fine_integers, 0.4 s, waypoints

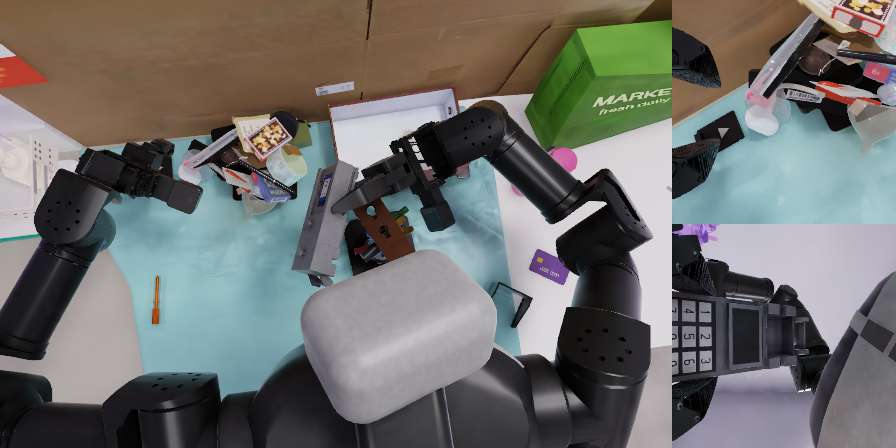R 275 49 378, -43 83 36, -10 -44 89, 72. L 454 360 145, 30 -3 -95, -82 51 -28, 51. Camera 139 44 1116, 16 -2 -99, -12 -99 0
27492,4860,37770,6374,-15751,-24634,7208,45375,36010,14489,-14174,25008,-2554,5149

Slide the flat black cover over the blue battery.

27511,4864,37790,6361,-15753,-24632,3129,48809,43348,7573,-19507,21909,1476,5270
